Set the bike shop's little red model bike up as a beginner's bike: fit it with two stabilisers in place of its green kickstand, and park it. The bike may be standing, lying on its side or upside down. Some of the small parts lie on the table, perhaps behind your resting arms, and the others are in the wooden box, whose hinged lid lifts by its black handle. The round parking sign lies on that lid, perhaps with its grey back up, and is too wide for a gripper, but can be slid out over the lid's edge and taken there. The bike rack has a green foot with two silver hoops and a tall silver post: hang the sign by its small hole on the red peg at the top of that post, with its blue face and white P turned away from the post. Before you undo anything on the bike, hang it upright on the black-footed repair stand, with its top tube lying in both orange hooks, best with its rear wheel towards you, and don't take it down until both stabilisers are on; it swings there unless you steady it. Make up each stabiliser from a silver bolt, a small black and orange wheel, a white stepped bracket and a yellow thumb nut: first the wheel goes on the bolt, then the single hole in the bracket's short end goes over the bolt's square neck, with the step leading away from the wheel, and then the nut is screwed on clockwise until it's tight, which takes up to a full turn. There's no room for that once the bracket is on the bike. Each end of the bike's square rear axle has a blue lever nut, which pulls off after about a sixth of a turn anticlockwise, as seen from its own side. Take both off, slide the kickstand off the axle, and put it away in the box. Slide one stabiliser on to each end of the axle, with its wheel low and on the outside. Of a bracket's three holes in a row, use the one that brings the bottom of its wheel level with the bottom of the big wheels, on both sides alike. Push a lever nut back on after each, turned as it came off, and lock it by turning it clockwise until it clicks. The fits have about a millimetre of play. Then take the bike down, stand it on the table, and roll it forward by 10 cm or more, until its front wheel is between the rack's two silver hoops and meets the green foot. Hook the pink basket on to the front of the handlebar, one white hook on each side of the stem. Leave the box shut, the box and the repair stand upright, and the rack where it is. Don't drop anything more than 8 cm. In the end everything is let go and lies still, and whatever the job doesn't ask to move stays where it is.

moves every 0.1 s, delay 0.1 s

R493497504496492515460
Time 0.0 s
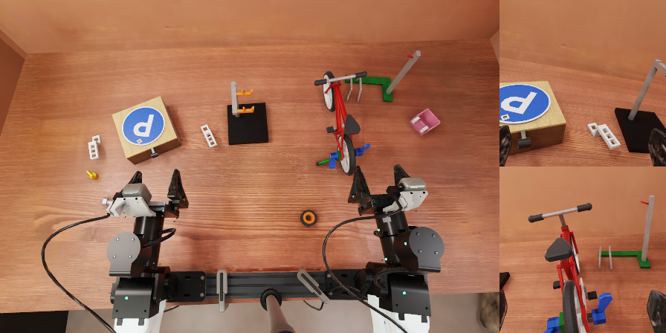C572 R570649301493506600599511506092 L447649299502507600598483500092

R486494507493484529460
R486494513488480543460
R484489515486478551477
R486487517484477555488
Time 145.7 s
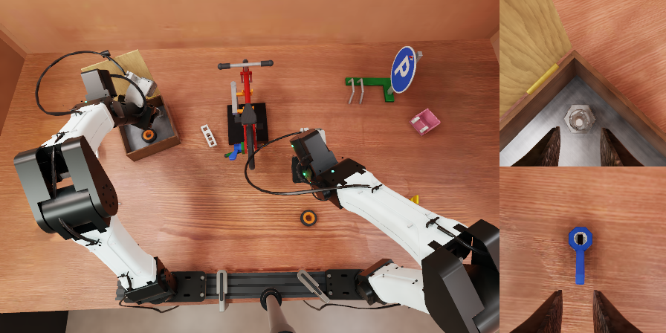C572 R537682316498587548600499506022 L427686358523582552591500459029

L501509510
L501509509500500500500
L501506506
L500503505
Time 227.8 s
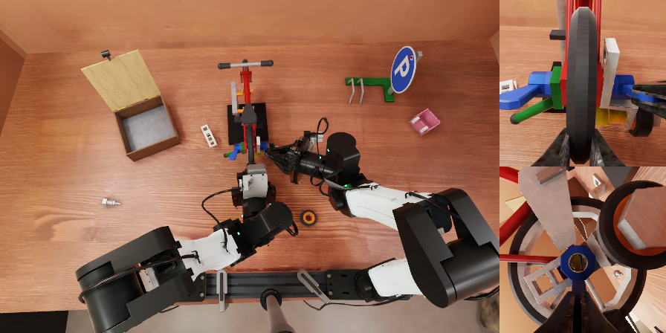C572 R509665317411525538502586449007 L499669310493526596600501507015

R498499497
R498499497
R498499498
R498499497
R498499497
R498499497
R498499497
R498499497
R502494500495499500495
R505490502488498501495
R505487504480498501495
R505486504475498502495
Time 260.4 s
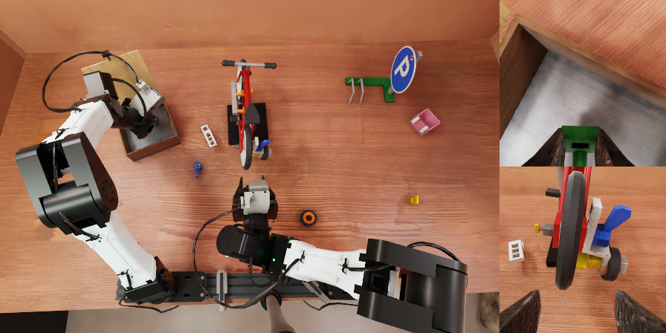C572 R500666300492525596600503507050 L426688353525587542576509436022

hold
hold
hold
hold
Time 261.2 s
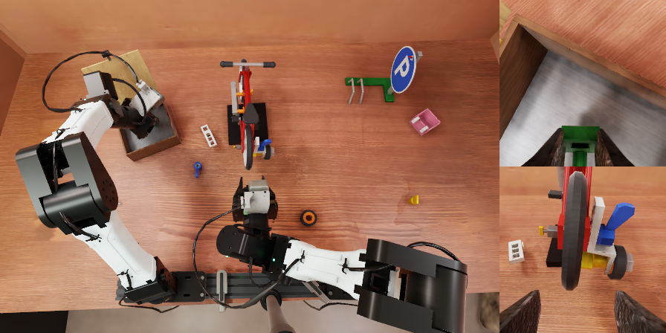C572 R500666300492525596600503507050 L426688353525587542576509436021

hold
hold
hold
hold
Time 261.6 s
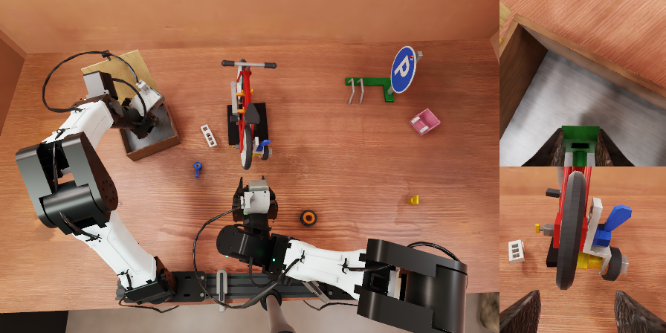C572 R500666300492525596600503507050 L426688353525587542576509436021

hold
hold
hold
hold
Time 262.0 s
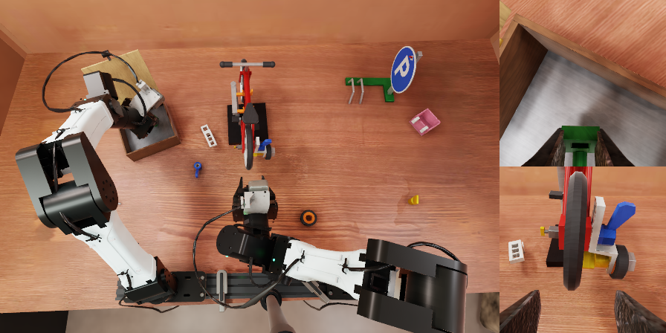C572 R500666300492525596600503507050 L426688353525587542576509436021

hold
hold
hold
hold
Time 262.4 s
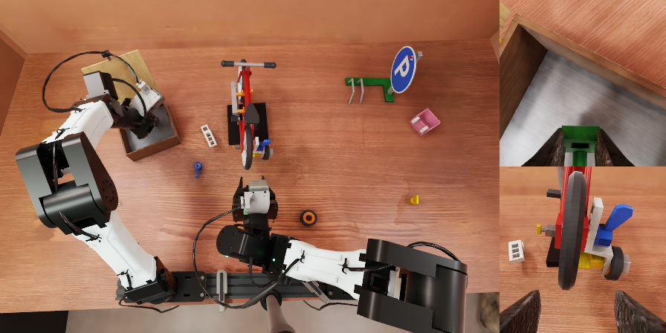C572 R500666300492525596600503507050 L426688353525587542576509436022

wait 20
L500500500500500500517
L500500500500500500517
L500500500500500500512
hold
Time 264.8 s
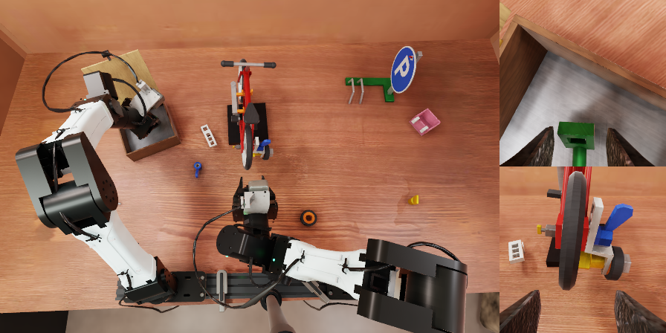C572 R500666300492525596600503507050 L426688353525587542576509436037

L497478500503500500500
L494456500506501501500
L489443497506494499500
L483434499508487497500
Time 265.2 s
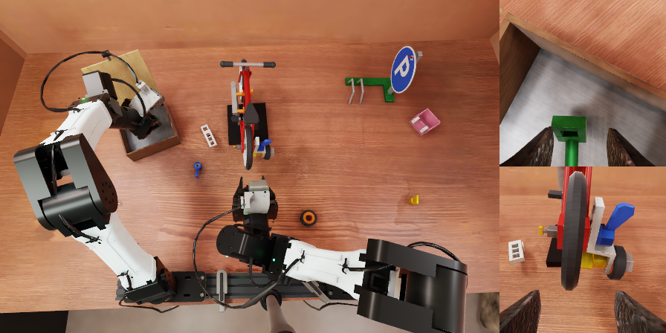C572 R500666300492525596600503507050 L427683350526587541576507436037

L482433507510472496500
L484435514512460495500
L481425523516451494500
L478420523517447492500
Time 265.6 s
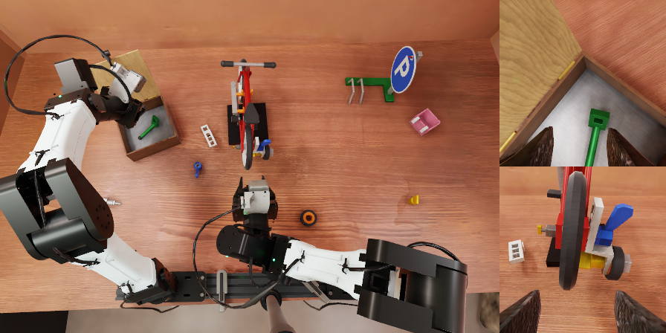C572 R500666300492525596600503507050 L422665354516580557590512458037

L479420522518447490500
L477418523520447490500
L478428522518452492500
L479440520514457494500
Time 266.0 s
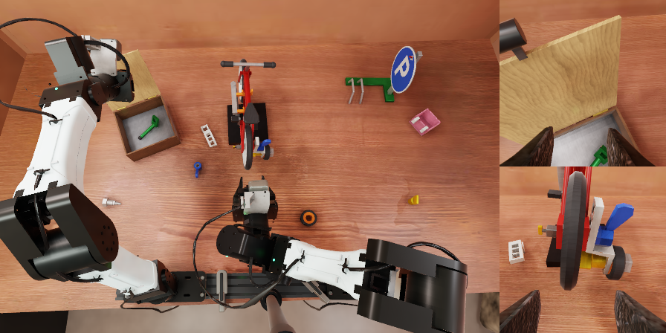C572 R500666300492525596600503507050 L419646361493571571600506504037

L479460513510467496500
L478477508506475498500
L482493504502483499500
L487497503500489500500
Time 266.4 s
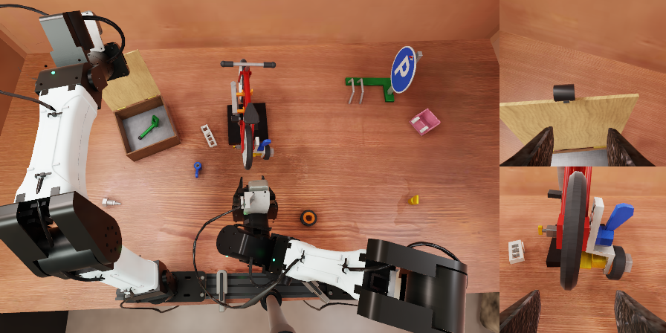C572 R500666300492525596600503507050 L415635364475565572594499533037

L491493503501492501500
L492490504502494502500
L493490504502495503500
L494490504502496503500
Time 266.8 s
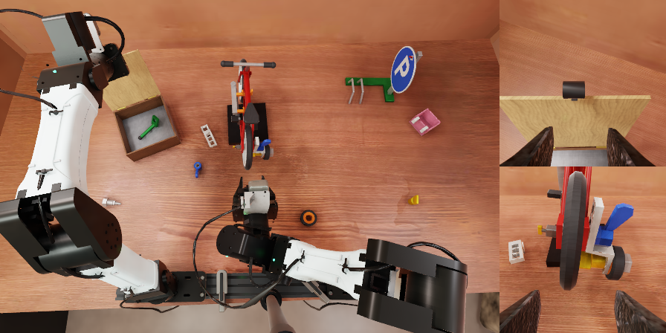C572 R500666300492525596600503507050 L414635364473565571593499537037

L495492503501497502500
L497496502
hold
hold
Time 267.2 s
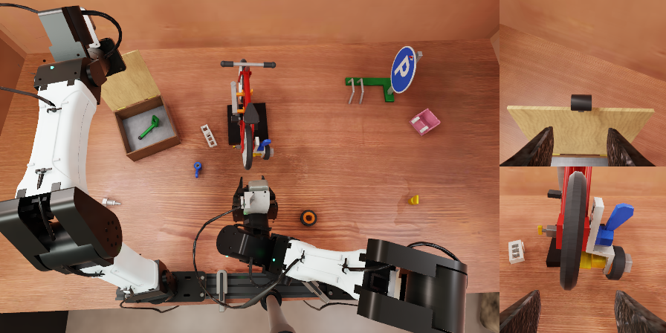C572 R500666300492525596600503507050 L412633365470563571592500540037

hold
hold
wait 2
L495503505
L489507510501500500500
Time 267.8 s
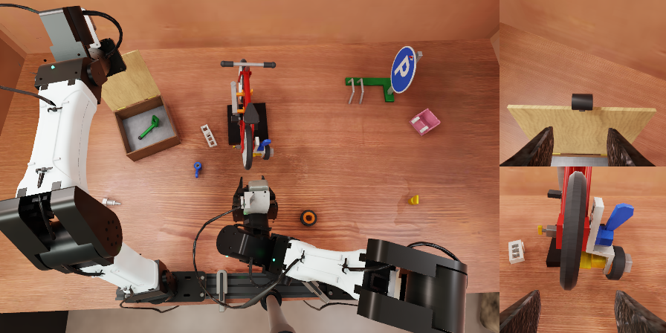C572 R500666300492525596600503507050 L412633365469564571592500540037

L488513515
L491515518
L491512516
L491508513
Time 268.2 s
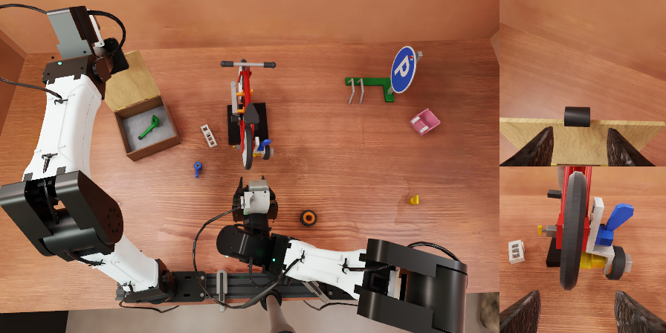C572 R500666300492525596600503507050 L411639370470565570592500540037

L492505510
L492505509
L493503506
L493501503
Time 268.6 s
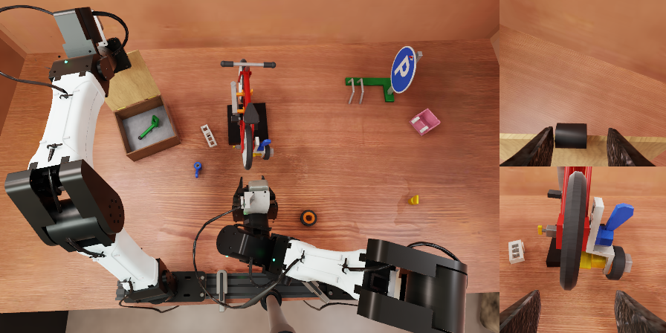C572 R500666300492525596600503507050 L411642373470564570592500540037

L494497502
L494496502
L494496502
L494497501
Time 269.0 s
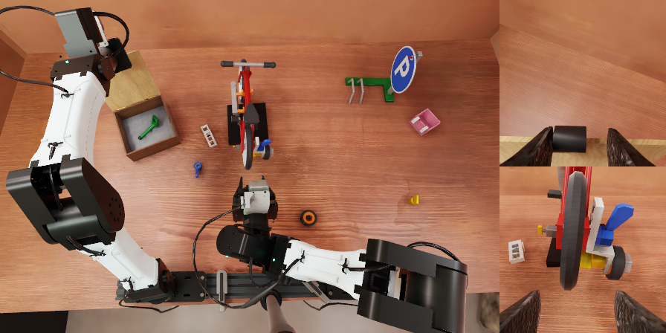C572 R500666300492525596600503507050 L410642374469564570592500540037

L494498501
L496500500
hold
hold
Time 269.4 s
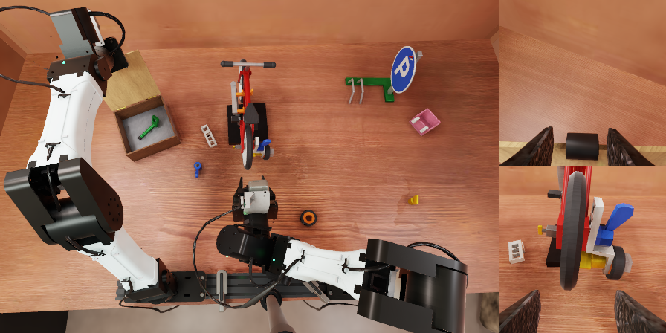C572 R500666300492525596600503507050 L409641374469563571592500540037

hold
hold
hold
L500501500499500500474
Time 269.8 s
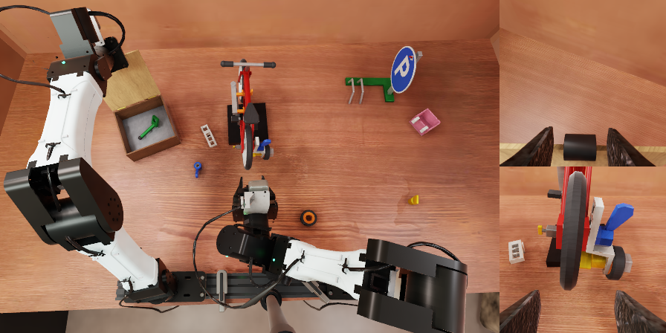C572 R500666300492525596600503507050 L409641374469563571592500539037

L500501500499500500474
L500501500499500500487
L500500499499500500494
L513499483495501497494
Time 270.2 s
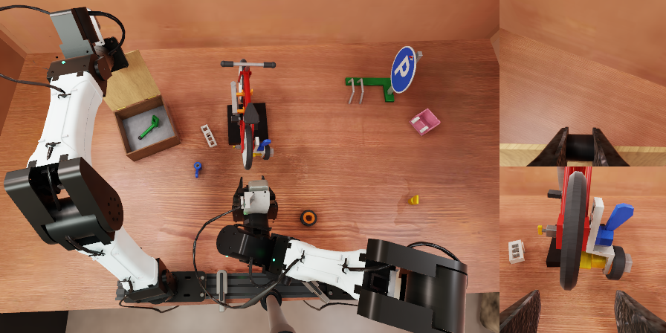C572 R500666300492525596600503507050 L409641374469563571592500539018

L526497468490502495494
L533498451486501493504
L533502441483501492500
L533511440482501491500
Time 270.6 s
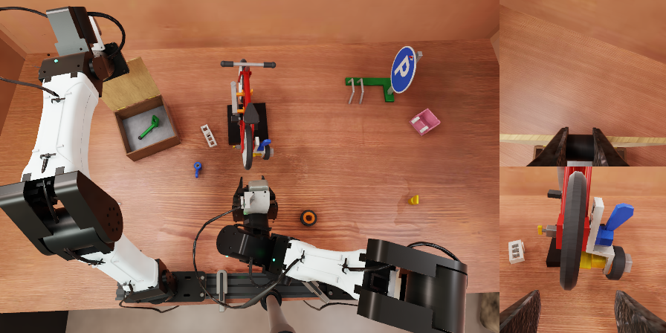C572 R500666300492525596600503507050 L414640362474575561592500539018

L533517440482501491500
L531525443482501492500
L531530444482501492500
L529537447482501491500
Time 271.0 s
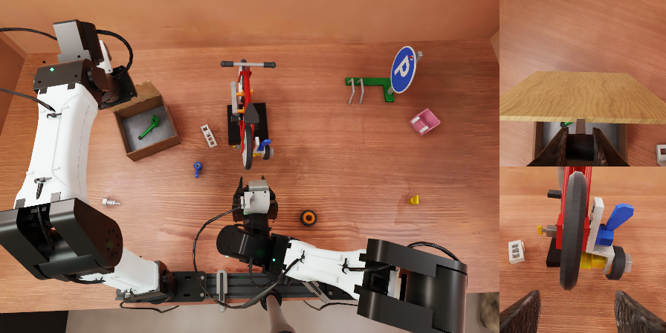C572 R500666300492525596600503507050 L422647344481588544592500539018

L528542449481501491500
L526552454479501491500
L524561457477501491500
L517564464478501491500
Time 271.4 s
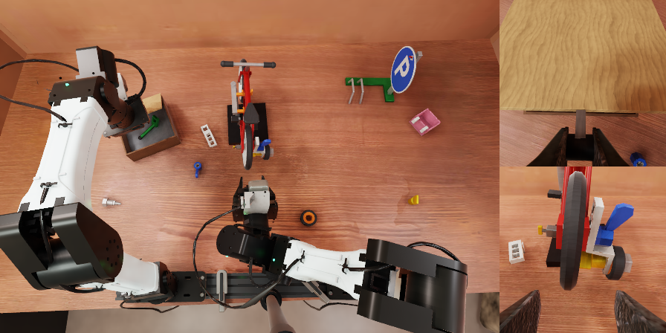C572 R500666300492525596600503507050 L427660331489596525592500539018

L510568468478500491500
L506557481483500493500
L504544493488500494500
L502532497492500496500
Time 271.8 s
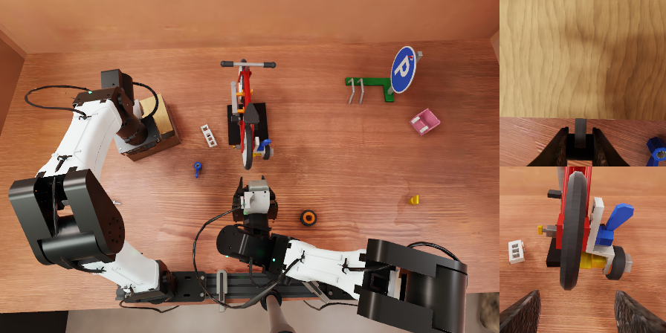C572 R500666300492525596600503507050 L430677324497600506592500539018

L500527499493500497500
L500515500497500499500
L500506500
L500503500
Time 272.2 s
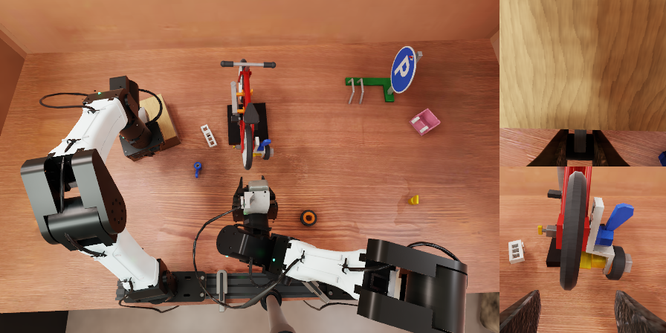C572 R500666300492525596600503507050 L430685324500600499592500539018

L500503500
L500503500
L500503500
L500503500
L500503500
L500503500
L500503499
L500503499
L500503499
L500503499
L500503499499500500518
L500503499499500500518
L500502495498500500511
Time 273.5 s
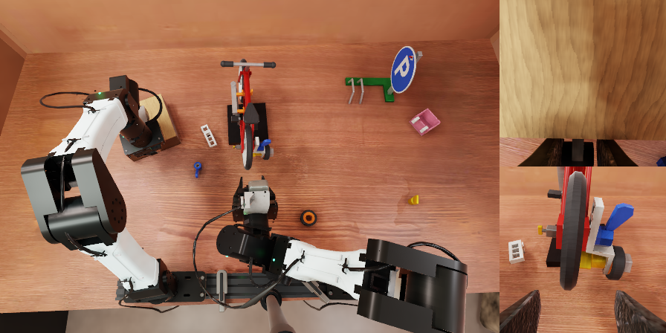C572 R500666300492525596600503507050 L430685325500600500592500539029

L500500495
L501484495500500500500
L501469495
L497461486502494499509
L491453486507489499509
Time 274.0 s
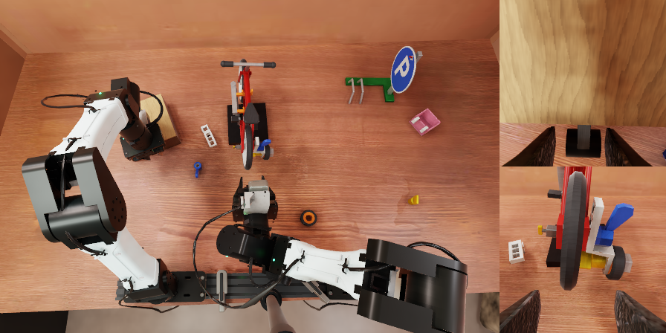C572 R500666300492525596600503507050 L431684321501600494592501539039

L475456475510476499505
L463468461509466498500
L457488452504458497500
L457501452500455497500
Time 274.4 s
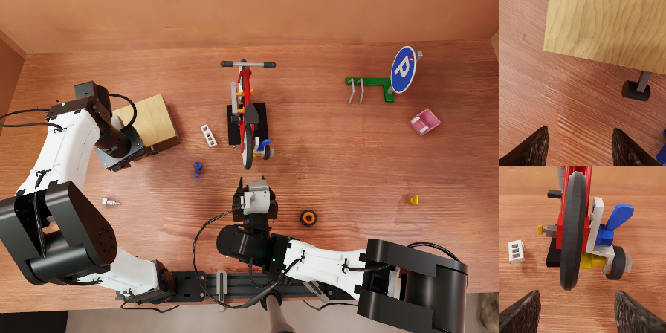C572 R500666300492525596600503507050 L419673310502600503576497565044

L458512457498454497500
L457517460496454497500
L460513467497459497500
L464511472497464498500
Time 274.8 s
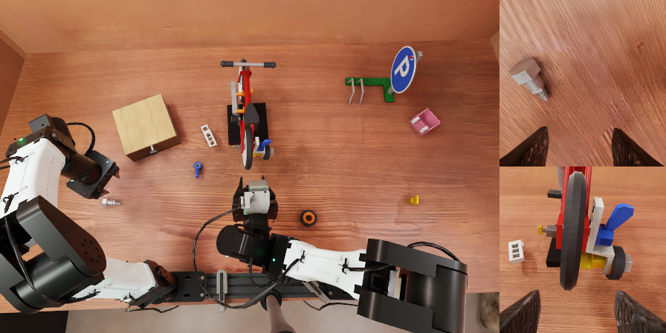C572 R500666300492525596600503507050 L403678296503600501538498593044

L475510478497474498500
L484509483498481498500
L493505490499489498500
L498503494499494499500
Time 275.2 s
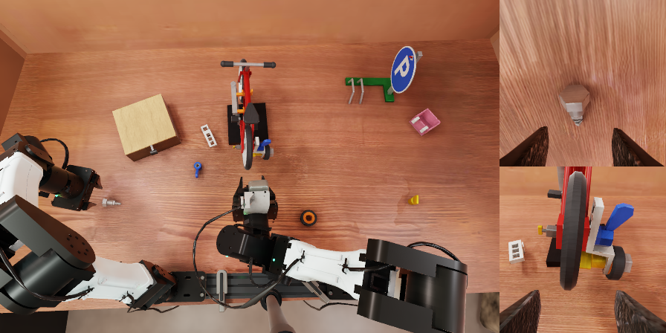C572 R500666300492525596600503507050 L396681291505600500518499598044

L501501497499497499500
L502501497499497499500
L502501497
L502501497
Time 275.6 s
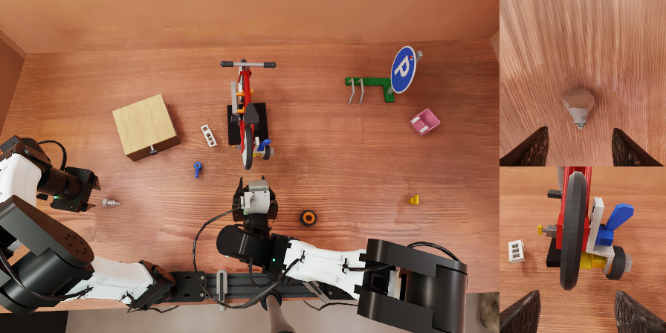C572 R500666300492525596600503507050 L396681291505600500515500599044

L502501497
L501500498
hold
hold
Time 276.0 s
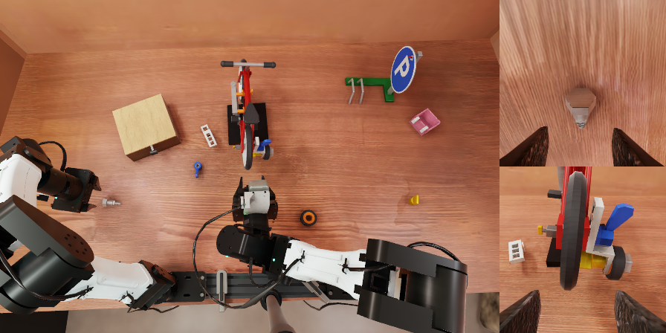C572 R500666300492525596600503507050 L396682290505600499513500599044

hold
L502507501
L504514503
L504521502500500501500
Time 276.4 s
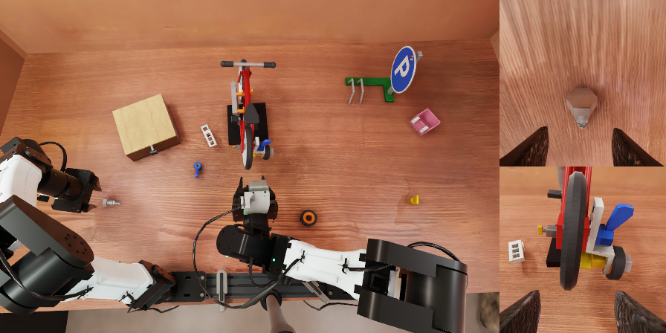C572 R500666300492525596600503507050 L396683290505600499513500599044

L503524502
L503521501
L503518501
L502515502
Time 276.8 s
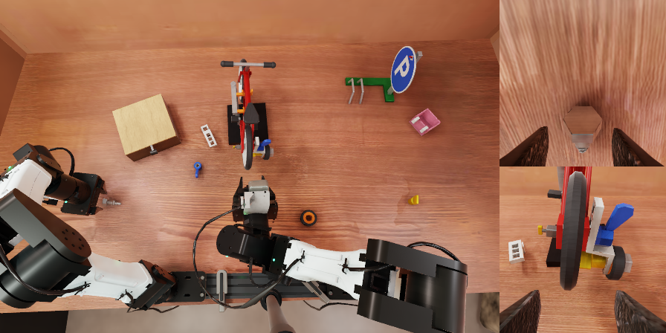C572 R500666300492525596600503507050 L397691290505600499511500599044

L502514502500500500500
L502510502
L502505502
L501502503
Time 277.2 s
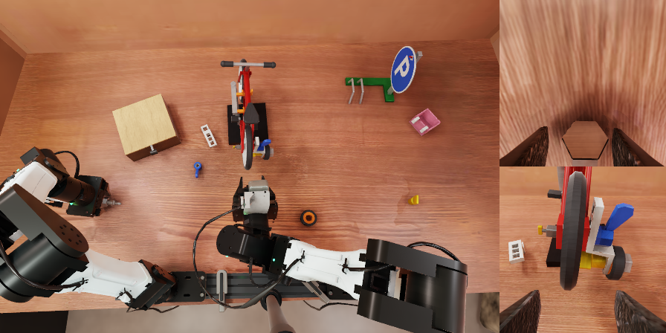C572 R500666300492525596600503507050 L397694289506600499510500599044

L501501504
L501501504
L501501504
L501501503
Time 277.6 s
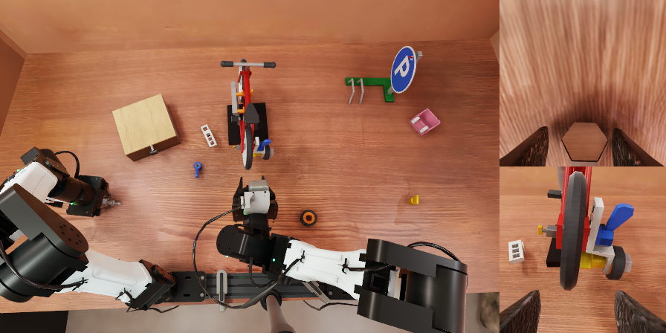C572 R500666300492525596600503507050 L397694289505600499510500599044

L501500502
L501500502
hold
hold
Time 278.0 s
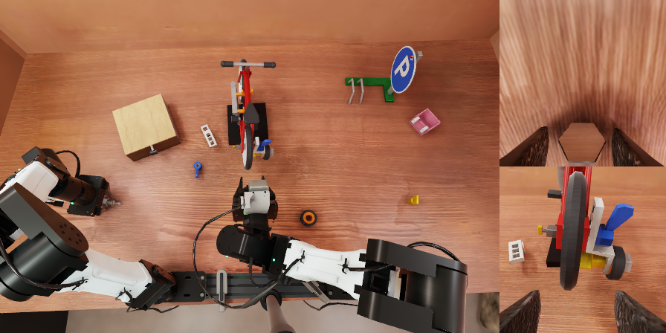C572 R500666300492525596600503507050 L397694290505600499511500599044

hold
hold
R487481500495489502484 L500500500500501500472
R473462499491478505484 L500500500500501500472
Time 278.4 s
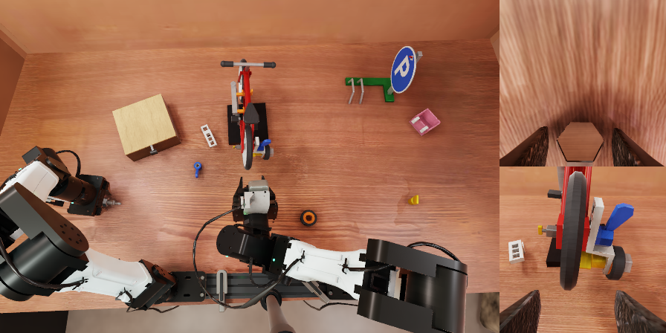C572 R500665300491526596600503509043 L397694290505600499511500599030

R462437504488465509492 L500500500500501500487
R455422510487457511500 L500500500500500500491
R452415517487452512500 L499484506503500501491
R450414518487448512500 L497468511505500501491
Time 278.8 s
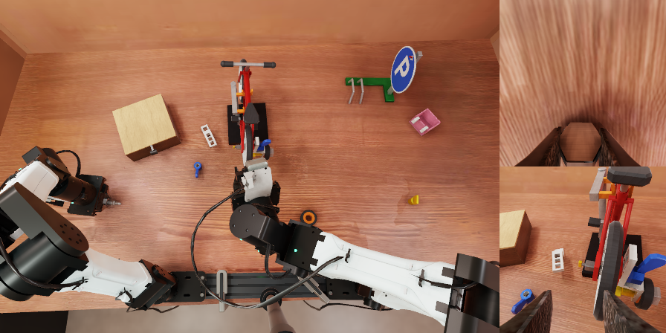C572 R495648303464536586593514533035 L397694290505600499511500599026

R452422523486448510500 L505451517510500498490
R453428525486448510500 L510435525516500497490
R457439525487453509500 L527428534523500491490
R463449522489459508500 L542428539526500485490
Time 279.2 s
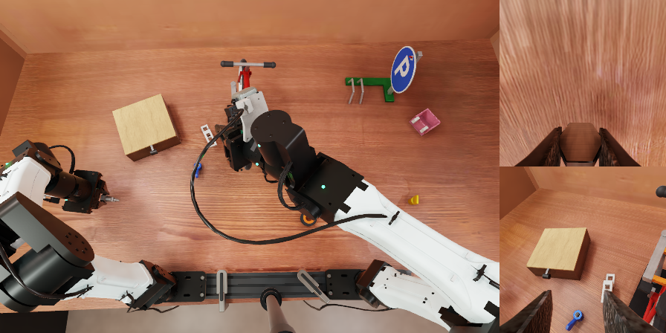C572 R486623318432543559573530561035 L402683292511599503512495599026

R471461511492469507500 L552429540528499480490
R478467504495477506500 L556428540529499478490
R485480497497485504500 L558426539529499477490
R491488499500490504500 L559424538528499477490
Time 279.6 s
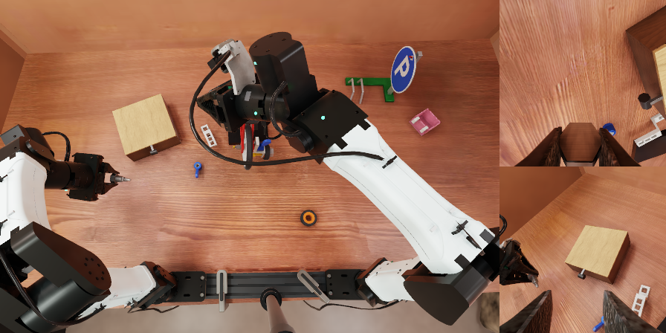C572 R478611323417545533552542574035 L419663303532591528509468594026

R495495500500494502500 L559423536527498476490
R497497503500496501500 L559422534527498475490
R497497504500497501500 L560428529523497473490
R497497505 L561433525520498471490
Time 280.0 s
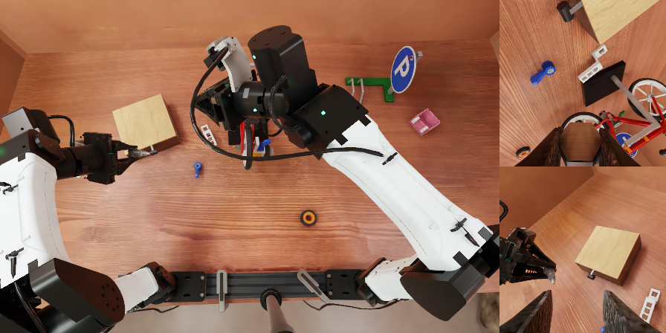C572 R477611322416544530550543576035 L435648312547575546502447585026

R498498503 L561436521518499471490
R499499502 L561439518516500471490
L555448514512501473490
L548457510508502476490
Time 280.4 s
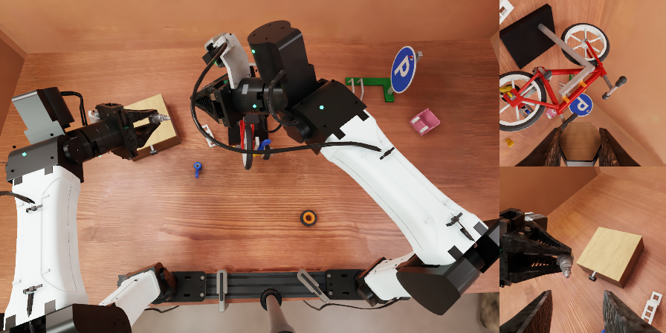C572 R477610323415543529547543577035 L455626325562544565490423563026

L534472506504501482490
L524480504503501488490
L513487499501500492490
L506490496500500495490
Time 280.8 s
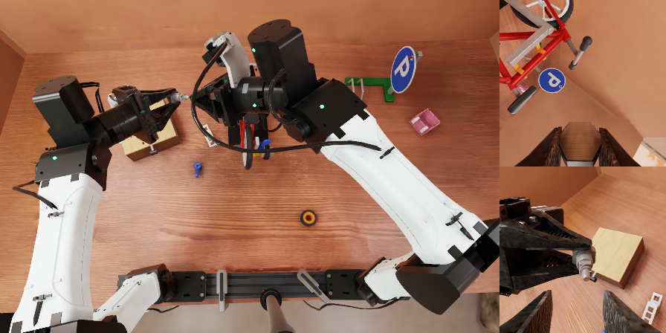C572 R477610323414543528547543577035 L464620329568532566481420557026

L503494494499500497490
L502493494
L502493494
L502492494
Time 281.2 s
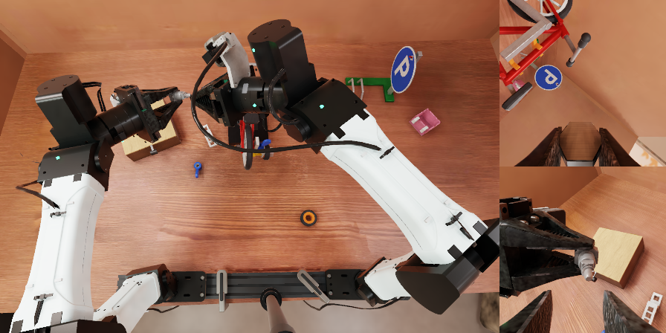C572 R477610323414543528547543577035 L464620330568531566479422558026

L502493495
L502496496
L501498498
hold
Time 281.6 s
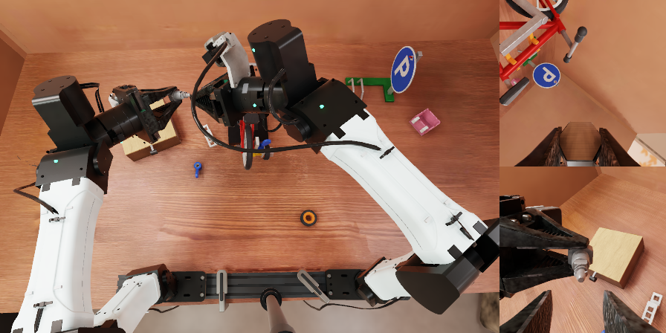C572 R477610323414543528547543577035 L465618328569529566479421557026

hold
hold
hold
R491502500
R481504499500499501500
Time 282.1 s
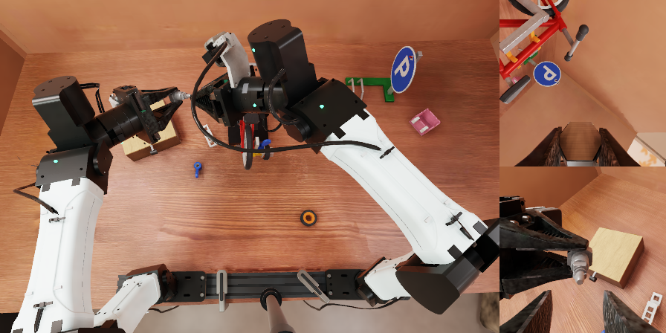C572 R476610323414543528547543577035 L465618328569529566479421558026

R475508501499499500500
R472510502
R477508504
R483505505
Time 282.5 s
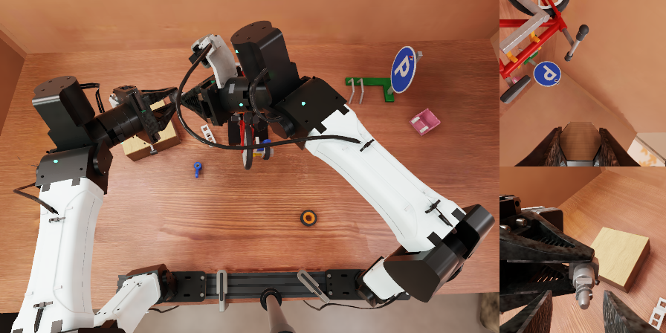C572 R470613324414544526546543578035 L465618328569530566479421558026

R488503505499501501500
R489503504
R491502502
R493501500
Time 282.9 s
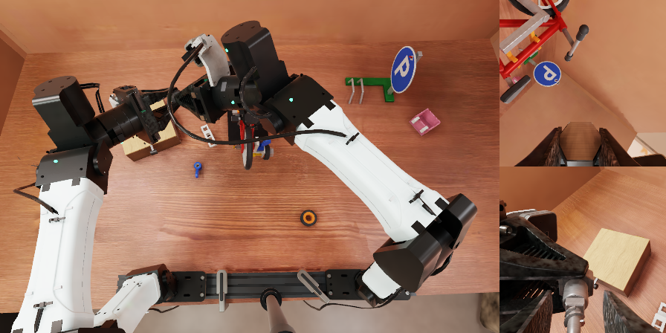C572 R467616327415545526546544577035 L465618328569530566479421558026

R495498499
R495496498
R495497498
R496498498
